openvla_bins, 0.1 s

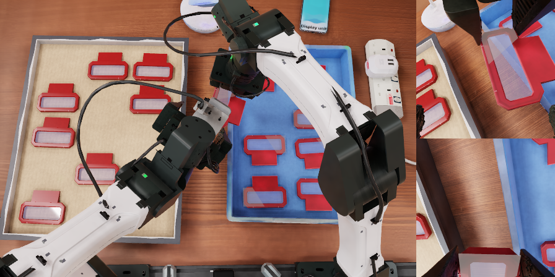R 41 -109 836, -21 21 96, 94 30 14, 45. L -17 -35 788, 24 -53 82, 82 56 12, 91. Camera 888, -1 -30 -95

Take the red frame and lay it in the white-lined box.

127 127 128 124 128 141 88 128 128 129 127 126 129 254
